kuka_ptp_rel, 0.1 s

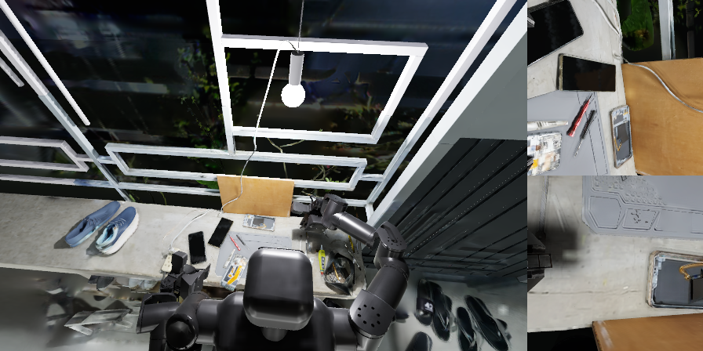R joints -67 -40 90 -85 -24 36 53, 498 -148 59, 0 33 -94, 100 -2 -1, 14. L joints 57 8 42 -160 21 52 -35, 255 322 164, 78 -24 -58, -28 -96 3, 105. Camera -73 19 1199, 62 4 -79, 6 -100 0

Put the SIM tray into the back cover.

R: PTP_REL {A1 0.53, A2 3.12, A3 -1.02, A4 -0.05, A5 -1.21, A6 3.70, A7 -2.12}
R: GRIP(0.0)
